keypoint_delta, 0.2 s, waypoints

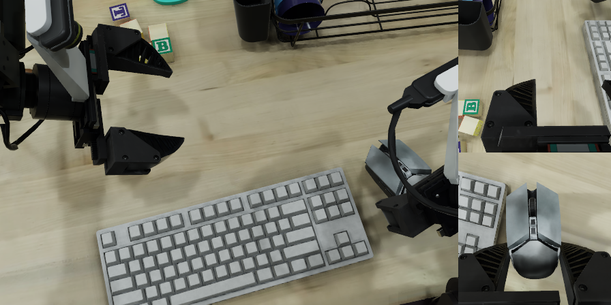R 239 576 163, -21 92 33, 86 1 51, 60. L -75 505 250, 85 50 16, 20 -2 -98, 93. Camera 660, 0 94 34, 100 0 0

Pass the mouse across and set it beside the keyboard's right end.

R510542486557498551497497486 L500496499501500498499498507
